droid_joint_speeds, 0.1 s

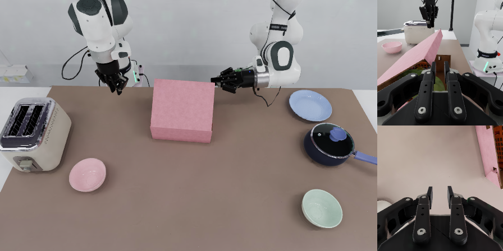R joints 52 -35 -34 -139 -19 108 -123, 385 -313 202, 1 -1 -100, 44 90 -1, 28. L joints -7 -23 -11 -163 -100 101 140, 319 84 193, 4 -99 -11, -100 -4 0, 18. Camera 1052 -32 900, -58 1 -81, 0 100 2

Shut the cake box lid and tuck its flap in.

[0.00, 0.00, 0.00, 0.00, 0.00, 0.00, 0.00, 0.68, -0.01, 0.01, 0.00, 0.00, 0.00, 0.01, 0.01, 0.80]
